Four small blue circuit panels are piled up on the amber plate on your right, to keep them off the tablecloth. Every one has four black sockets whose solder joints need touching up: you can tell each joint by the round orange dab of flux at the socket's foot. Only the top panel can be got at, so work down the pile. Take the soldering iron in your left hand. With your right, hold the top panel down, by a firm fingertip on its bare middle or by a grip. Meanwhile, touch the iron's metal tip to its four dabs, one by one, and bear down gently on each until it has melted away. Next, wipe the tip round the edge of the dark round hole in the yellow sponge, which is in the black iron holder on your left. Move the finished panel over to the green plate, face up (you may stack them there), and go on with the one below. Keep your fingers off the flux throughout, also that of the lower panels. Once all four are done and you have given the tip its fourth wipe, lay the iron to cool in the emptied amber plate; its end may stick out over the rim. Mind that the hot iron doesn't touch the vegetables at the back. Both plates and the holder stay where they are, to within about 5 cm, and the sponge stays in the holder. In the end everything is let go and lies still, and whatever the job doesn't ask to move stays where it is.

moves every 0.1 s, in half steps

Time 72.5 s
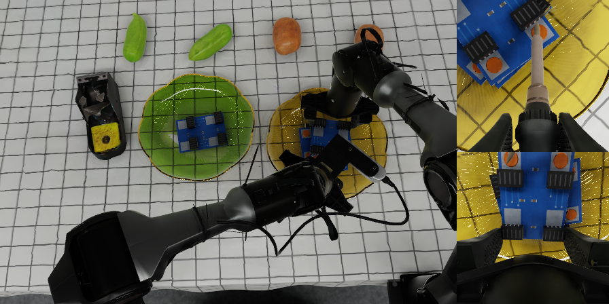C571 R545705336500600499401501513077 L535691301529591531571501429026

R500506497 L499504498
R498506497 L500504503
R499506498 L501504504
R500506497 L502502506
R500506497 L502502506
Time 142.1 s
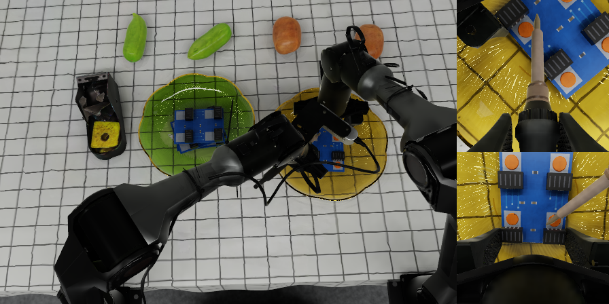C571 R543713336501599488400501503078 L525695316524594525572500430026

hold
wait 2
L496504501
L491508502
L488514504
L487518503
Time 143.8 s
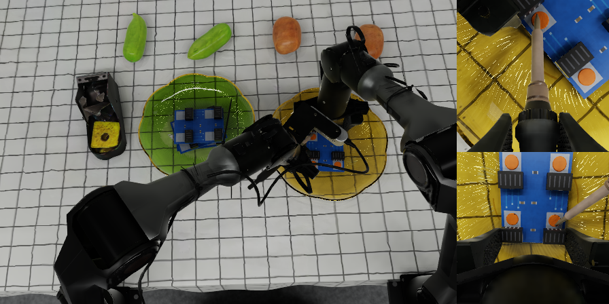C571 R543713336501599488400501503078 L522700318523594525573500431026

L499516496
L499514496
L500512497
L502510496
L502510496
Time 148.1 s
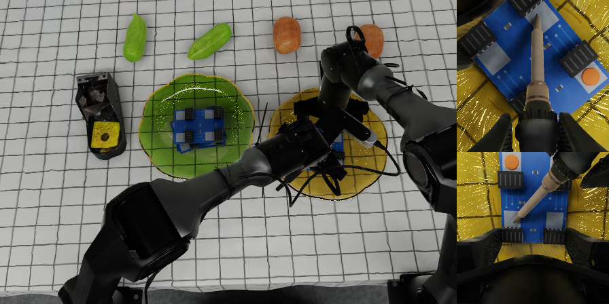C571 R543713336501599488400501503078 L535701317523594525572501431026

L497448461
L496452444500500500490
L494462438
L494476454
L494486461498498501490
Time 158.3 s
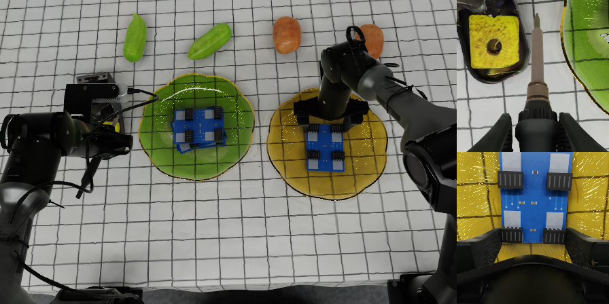C571 R543713336501599488400501503077 L435679318502595530600500496026

L463540504472488500490
L458550503469486499490
L458556503469488499490
L470556501476492499490
L479556499483494501490
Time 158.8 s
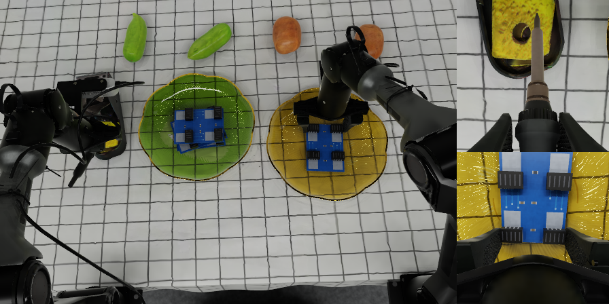C571 R543713336501599488400501503077 L428688320500599514600499504026

L486548498490498500490
L488542502
L485538497
L483534495
L481530489
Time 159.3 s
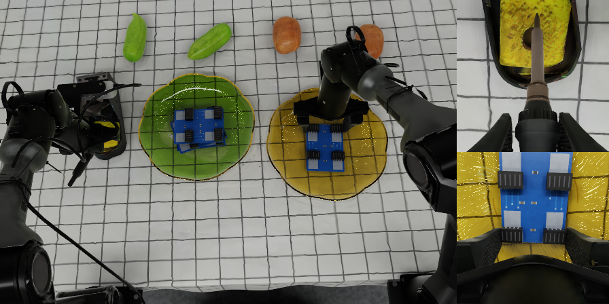C571 R543713336501599488400501503077 L425692321500599514600500504026

L479526486
L481522479
L484518474
L491516469
L497510467
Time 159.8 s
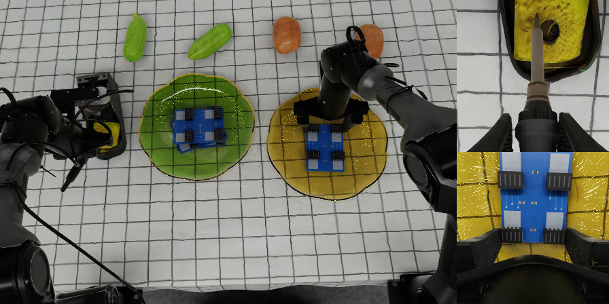C571 R543713336501599488400501503077 L422694319500599513600500504026

L505510465
L511512466
L517512471
L521512475
L525512483
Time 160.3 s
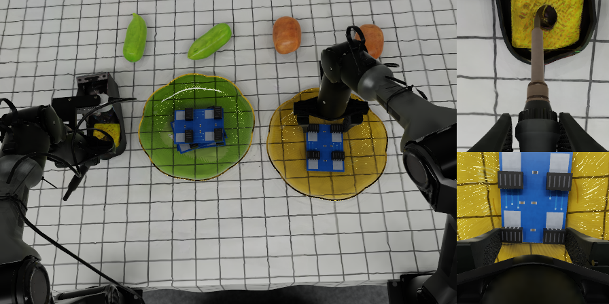C571 R543713336501599488400501503077 L424694316500599513600499505026

L525512490
L522510498
L518510503
L510510510
L505510516
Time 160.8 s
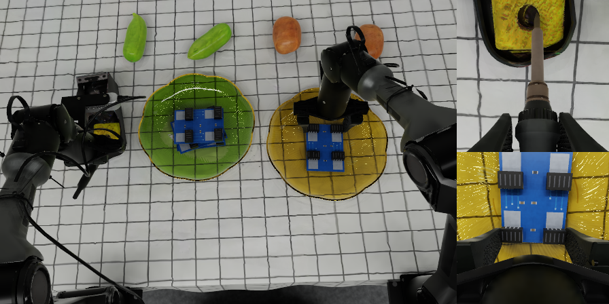C571 R543713336501599488400501503077 L427694317500599513600499505026

L499510518
L494508518
L486508514
L480510511
L477510500
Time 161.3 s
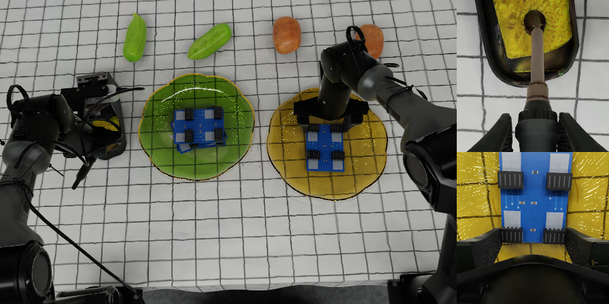C571 R543713336501599488400501503077 L426694321500599513600499505026

L475510494
L477508488
L481508482
L487510474
L491510469
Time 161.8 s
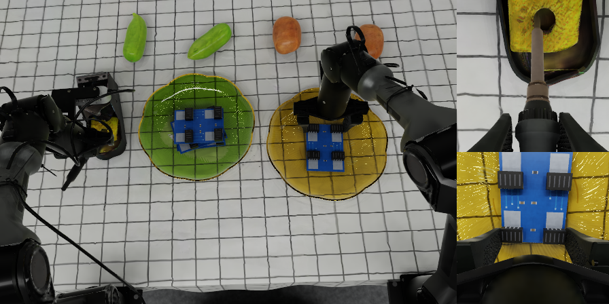C571 R543713336501599488400501503077 L422694320500599513600500504026

L500510464
L505510465
L512510467
L517512471494498499490
L520508477494498499490
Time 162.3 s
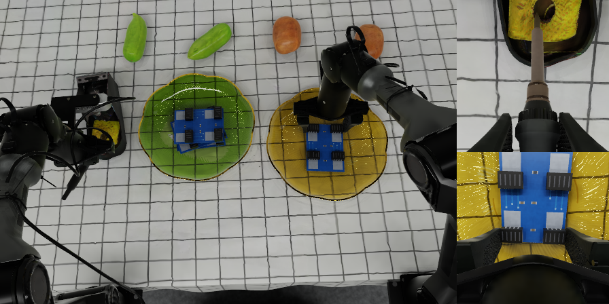C571 R543713336501599488400501503077 L423694316500599514600499505026

L521502481494498499490
L518486488
L518470491493500501490
L517446486494500502490
L518426481
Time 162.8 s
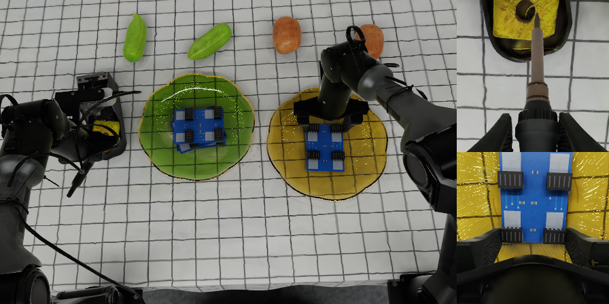C571 R543713336501599488400501503077 L427687316501599514600499505026

L511446478
L505474481
L500498487494500502490
L498504491
L499504493
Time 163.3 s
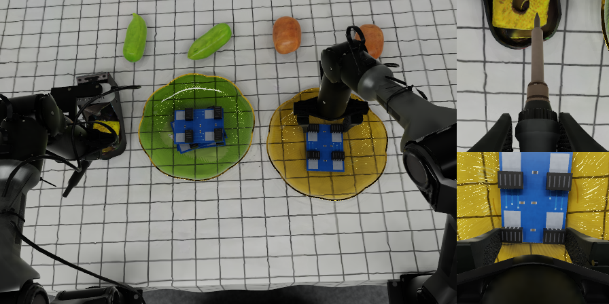C571 R543713336501599488400501503077 L429682314500599513600499505026

L499504493
L499502493
L499502496
L500502497
hold
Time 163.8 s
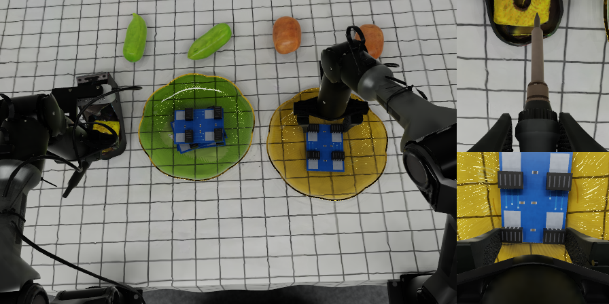C571 R543713336501599488400501503077 L428682313500599512600500505026

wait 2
R501476502503500500490
R500454500505502503490
R496426501513504507490
R490404503519508508490
R469422499515522509490
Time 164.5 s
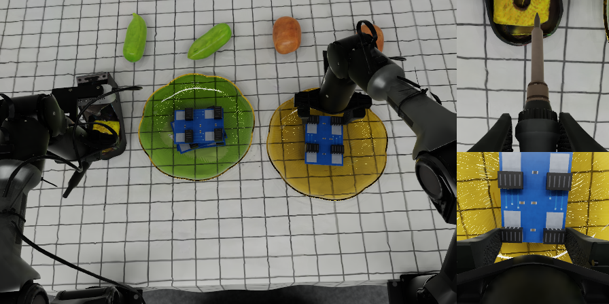C571 R541703337496600496400497506077 L428682313500599512600500505026

R450448499506534511490
R435468498502542512490
R427474502500546513490
R426480503497548512490
R425484506496550511490
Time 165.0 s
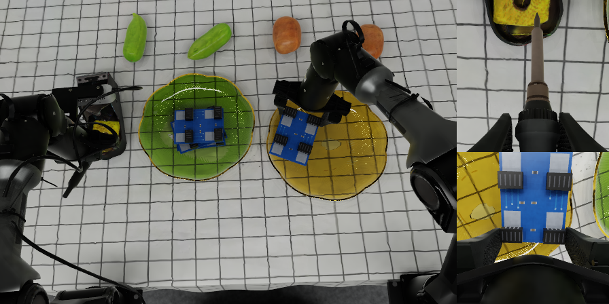C571 R527698337488599500407489535077 L428682313500599512600500505026

R425486506496550511490
R425486506495550509490
R423484506495548509490
R423484506495548509490
R424484504495548509490
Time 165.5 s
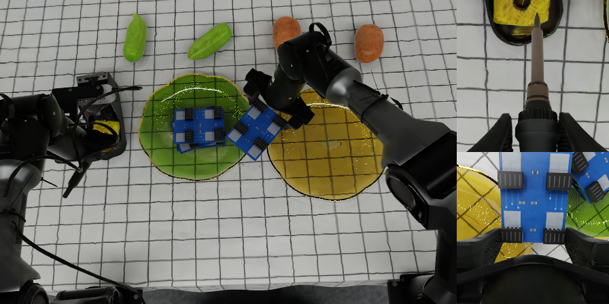C571 R511697339482598503425484564077 L428682313500599512600500505026

R426484503495550509490
R426484503495550509490
R426484503495550509490
R427484505498550510490
R431486504496546508490
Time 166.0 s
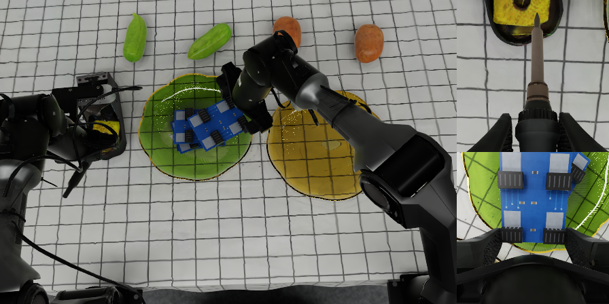C571 R495696339476597507452482586077 L428682313500599512600500505026

R454488503499534506490
R464496506500528503490
R471502508500524500490
R472504510500522500490
R483500508500516500490
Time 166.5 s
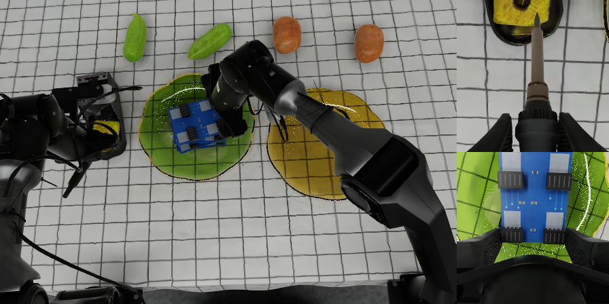C571 R486697339475596510470483594077 L428682313500599512600500505026

R495504507500508497490
R501506504
R505508506501500494490
R505510506
R505512503498500494490
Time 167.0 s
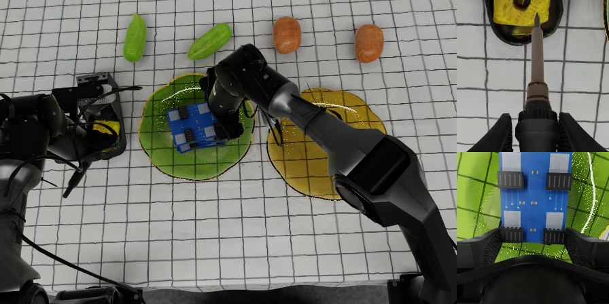C571 R485701339476597509472485595077 L428682313500599512600500505026

R504510505
R504504505
R504502505
R505500503
R505500503
R505502503
R505502503
R505500503
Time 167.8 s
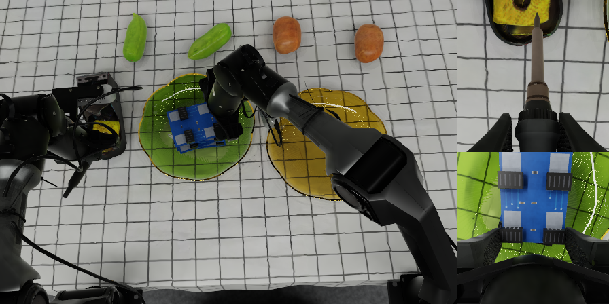C571 R485701339477597508472485595077 L428682313500599512600500505026

R505500503
R504500502
hold
hold
hold
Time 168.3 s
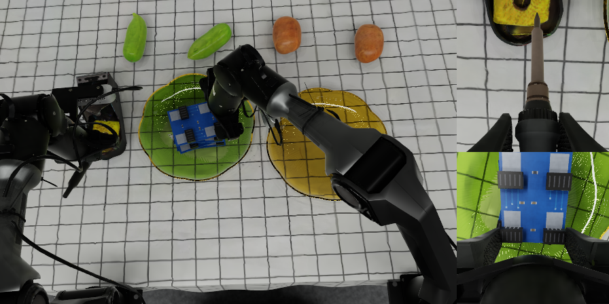C571 R485701339477597509472485595077 L428682313500599512600500505026

hold
R500500500499500498516
R500500500499500498516
R500500500500500500512
hold
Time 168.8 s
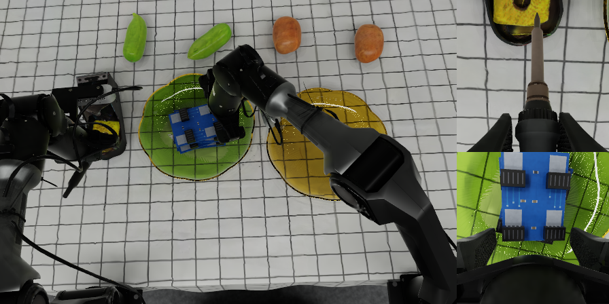C571 R486702339479597508471486595092 L428682313500599512600500505026

R497496500
hold
hold
hold
R500496500
R498496501
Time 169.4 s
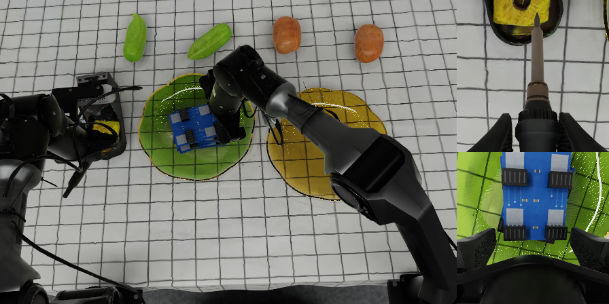C571 R486702339479597508471486595092 L428682313500599512600500505026

R498496501
hold
hold
hold
hold
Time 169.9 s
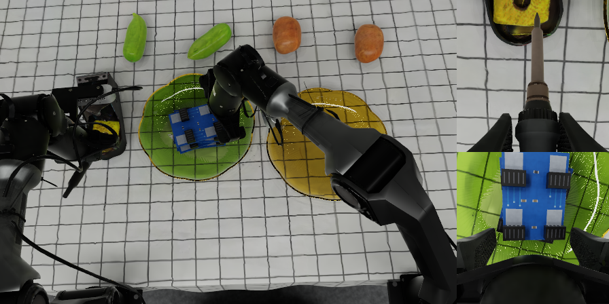C571 R486702339478597508471486595092 L428682313500599512600500505026

R500478500504500502500
R500456500508500507500
R513434510512500508500
R527426517515502509500
R537430524515502509500
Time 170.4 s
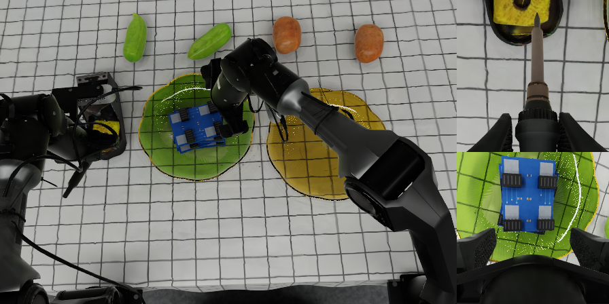C571 R488691340474595514473479594092 L428682313500599512600500505026

R554442529514502504500 L514498502502504499490
R566452532514500502500 L530496502503508498490
R575458532514500499500 L541496503505510496490
R554472526512498498500 L531496501505508496490
R557474523510498497500 L548492502509510495490
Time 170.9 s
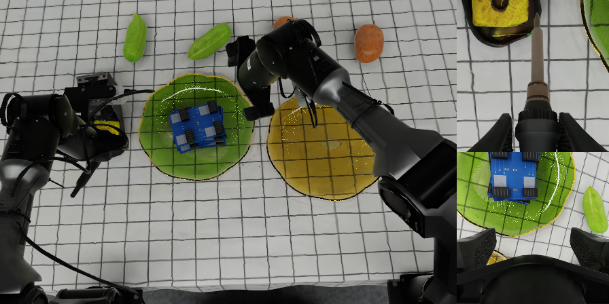C571 R499682345472593522475471592092 L434682313501599512600499499026

R566474522512498496500 L568488505512516493490
R580472523512500496500 L585486507515520493490
R559478519510500497500 L563488506512514493490
R561480518511498494500 L563490506512514493490
R567482513511498494500 L573490505514516492490
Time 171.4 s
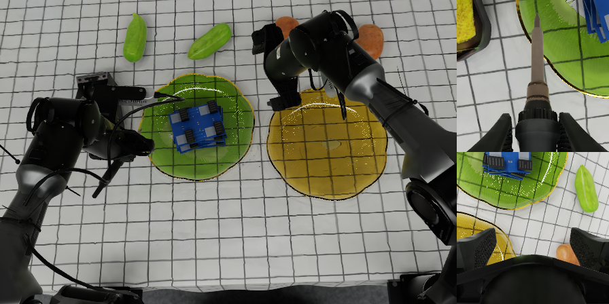C571 R512677348473592527475466591092 L447681314505598517599497487026

R582478513511498491500 L589488508515520490490
R565482514511500494500 L567488507514514492490
R566484512509498493500 L567490507514514492490
R572486507509498493500 L577490510514516492490
R583484505511498491500 L591490512515520490490
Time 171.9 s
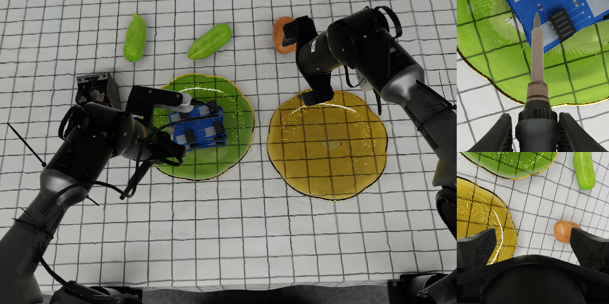C571 R526673349476591533474462589092 L462680314511597522596495473026

R563488506509500493500 L567490513514514492490
R567488503508500491505 L568492515515516493490
R573490498510498490505 L575494517515518493490
R586490495511498488500 L591496517517522492490
R566492499508498491500 L568494517514514492490
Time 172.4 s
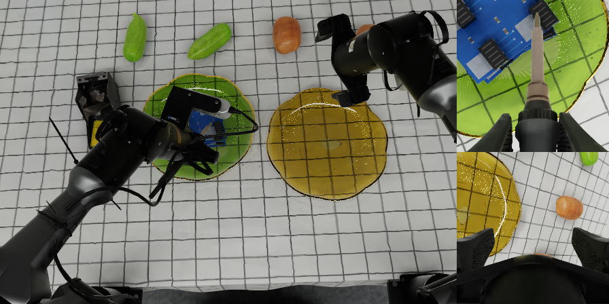C571 R540670348480590538473458587097 L477680315518595526592493460026

R566492496507498489500 L569496516514514492490
R571494489508498488500 L577498516514518492490
R584494484509500485500 L589500516517522492490
R565496492507500489500 L570496513514516492490
R564498487507498489500 L571496515515516490490
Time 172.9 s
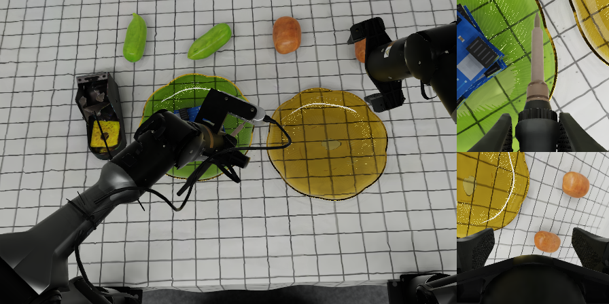C571 R554669345486590542472456585097 L491682316524593529586493449026

R569500481506498488500 L577500516515518490490
R581500473507498487500 L591502517518522491490
R562498484506498488500 L571498515514516492490
R561500480506498488500 L572498514514516492490
R566504473506498485500 L578498514515518490490
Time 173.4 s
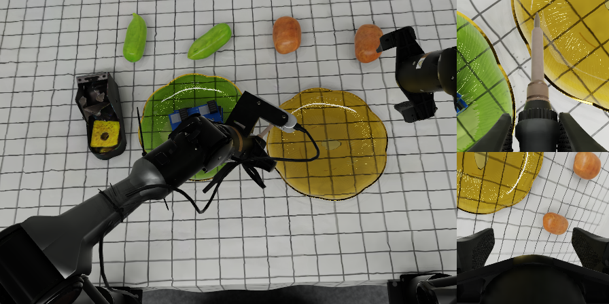C571 R567669340491589545469455584097 L505685317531590531579494439026

R577506464505500483500 L592500516518524491490
R560504475504498486500 L572496514515518490490
R557506472504498486500 L572496514515518490490
R559508468504498486500 L580496513515520490490
R567510459503498485500 L592500513517524489490
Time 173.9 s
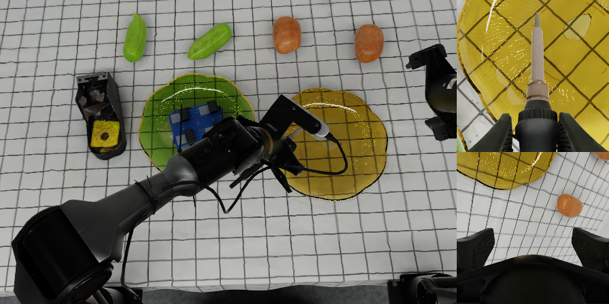C571 R579670332498588547466455583097 L519688318538587532570496429026

R552508472503498488500 L571496512514520492490
R543508473503498488500 L568506512514518492490
R538508474501498489500 L573516511512518490490
R537508476501498489500 L574518510513516487490
R526504487501498492500 L556532506510512490490
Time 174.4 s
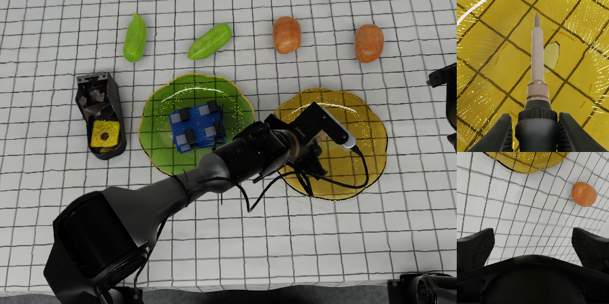C571 R587671326503588548464457583097 L532695319544584532560499420026

R513502497501498494500 L536536507508506491490
R507500502 L523530507507504492490
R507500502 L514530504505502493490
R507500502 L508528504503500495490
R507500502 L507526502503500495490
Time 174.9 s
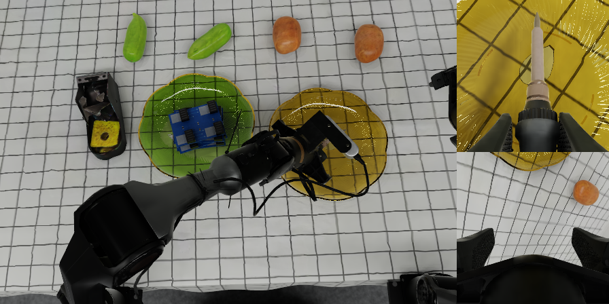C571 R588672326504588548463457582097 L535703320546582533558500419026

R505500503 L507520502
L504516502
L505506503
L504506502
L505506503
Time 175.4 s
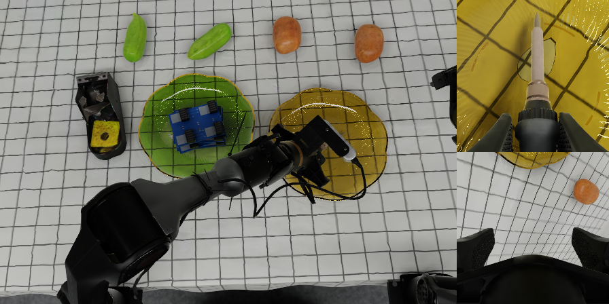C571 R588671326505587548462457582097 L535706320546582533558500419026

L504510502
L504510502
L504504502
L504500502
hold
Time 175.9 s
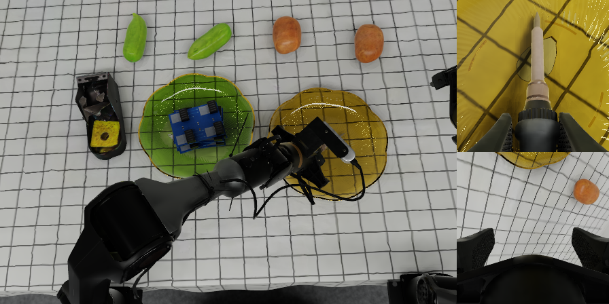C571 R588672326505588548462457582097 L535708320547582534558500419026

hold
hold
hold
hold
hold
hold
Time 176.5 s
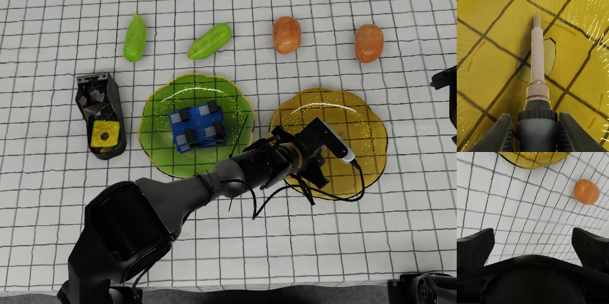C571 R588672326505588548462457582097 L535708320548581534558500419026

hold
hold
L500498500500500500514
hold
hold
L500498500500500500489
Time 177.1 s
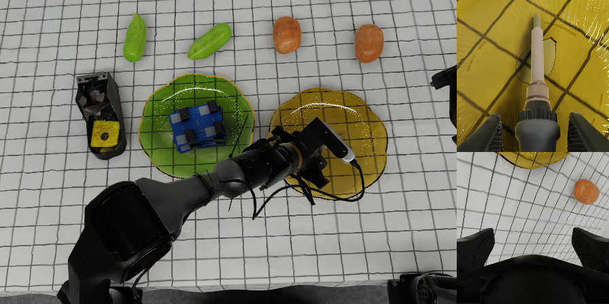C571 R588672326505588548462457582097 L536708320548581534558500419036

L500498500500500500488
L500498500500500500493
hold
hold
hold
L500498500500500500519
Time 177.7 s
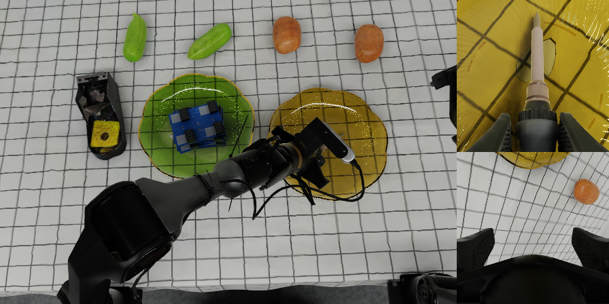C571 R588672326505588548462457582097 L536708320548581534558500419031

L500498500500500500519
L500500500500500500510
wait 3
L499482498
L495464497
L487442487
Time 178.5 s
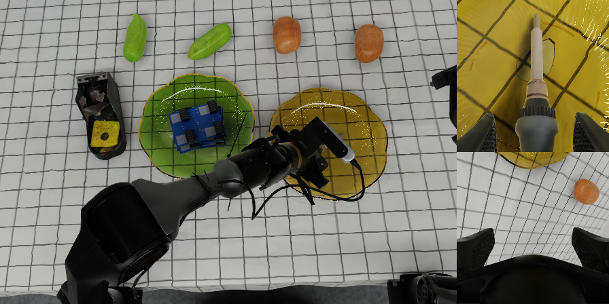C571 R588672326505588548462457582097 L535706320548581534558500419045

L483424483
L475412466
L468408454
L462408443
L458412441
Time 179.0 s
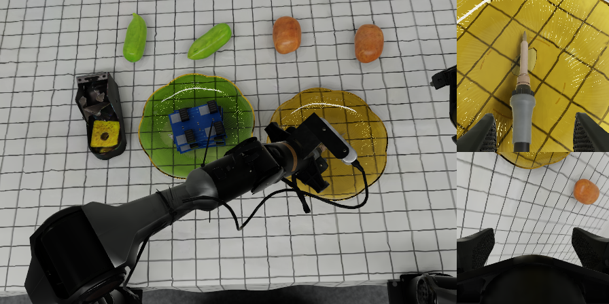C571 R588672326505588548462457582097 L531686312550580535558499419045

L460430450
L466446461
L477474478
L484494490
L490504498
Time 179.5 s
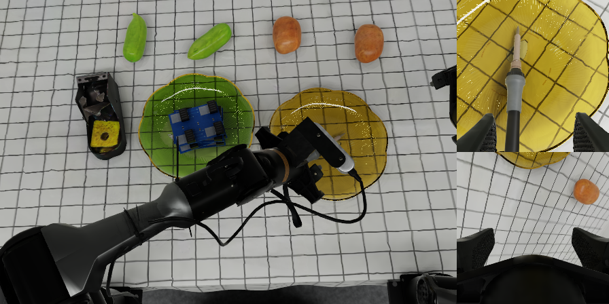C571 R588672326505588548462457582097 L527676306549580534558499419045

L493506498
L494504499
L494504499
L494504499
L496502498
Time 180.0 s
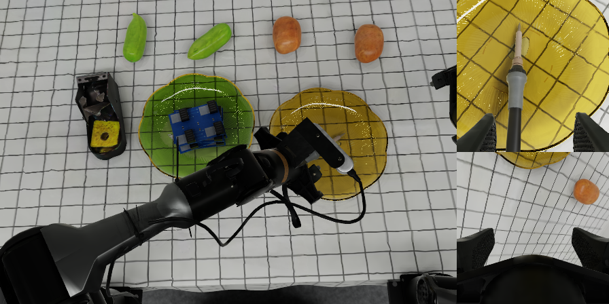C571 R588672326505588548462457582097 L526677306548581534558500419045

hold
hold
hold
hold
hold
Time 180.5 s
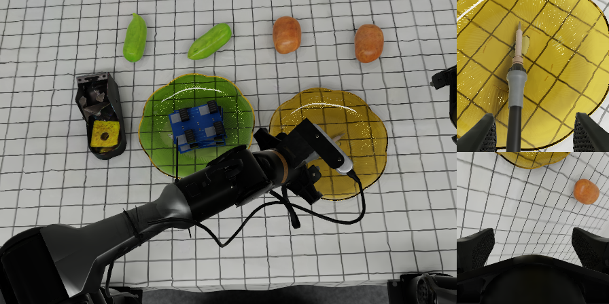C571 R588672326505588548462457582097 L526677306548581534559500419045

hold
hold
hold
hold
hold
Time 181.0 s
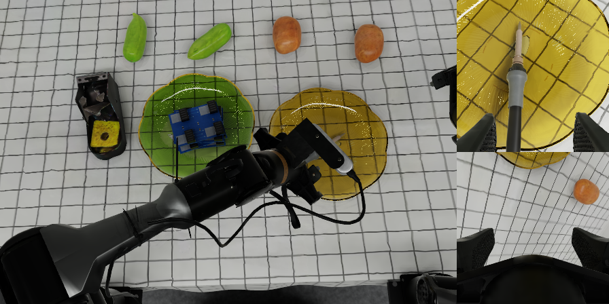C571 R588672326505588548462457582097 L526677306548581534559500419045

hold
hold
hold
hold
